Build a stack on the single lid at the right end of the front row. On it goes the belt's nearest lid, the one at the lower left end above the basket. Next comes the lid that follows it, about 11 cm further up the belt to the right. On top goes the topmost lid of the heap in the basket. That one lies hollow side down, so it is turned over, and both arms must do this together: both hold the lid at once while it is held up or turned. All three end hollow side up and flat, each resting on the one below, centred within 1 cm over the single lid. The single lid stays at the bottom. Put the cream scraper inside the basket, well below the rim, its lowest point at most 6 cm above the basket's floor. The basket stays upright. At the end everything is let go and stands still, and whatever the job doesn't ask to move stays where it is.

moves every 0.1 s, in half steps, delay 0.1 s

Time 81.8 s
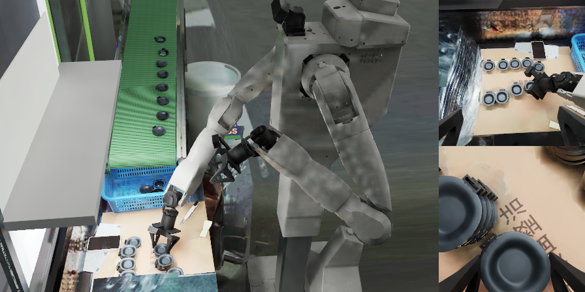C535 R441853573474584453415503552063e513751671 L492740555421561494493501600089e619758513 E494561

hold
hold
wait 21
R500496500500500500514
R500496500500500500512
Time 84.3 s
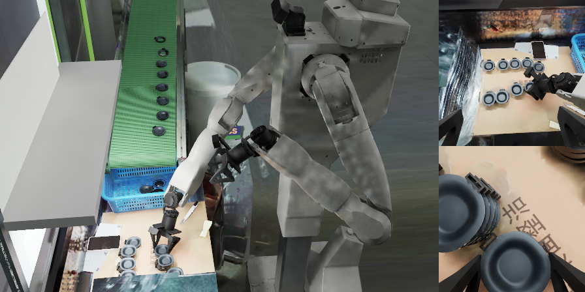C535 R441854573475584453415503552066e514751671 L492740555421561494493501600089e619758513 E494561

R500496500500500500508
hold
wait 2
R502464508
R505432516
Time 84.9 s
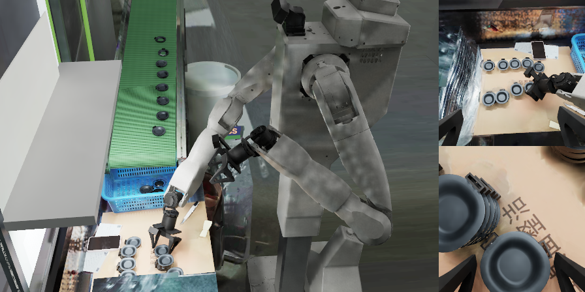C535 R443852572475584452414504551074e513751674 L492740555421561494493501600089e619758513 E494561

R498414546
R482420589
R469420611
R469416615
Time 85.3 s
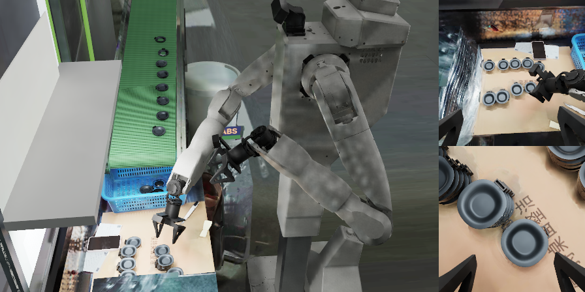C535 R445838581477584451414505550074e512748690 L492740554421561494493501600089e619758513 E494561

R475414607e507466612
R480414599e510466604
R484422599
R492428600
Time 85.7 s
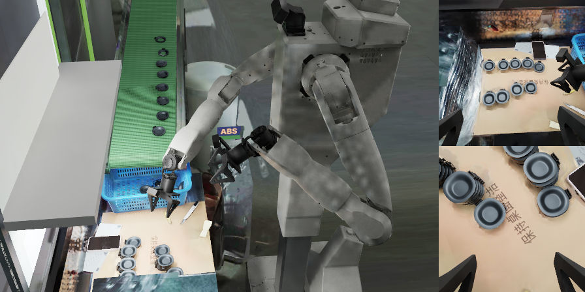C535 R440821600475584452414504551074e513741710 L492740554421561494493501600089e619758513 E494561

R486422599
R482418599
R474410597
R478412599
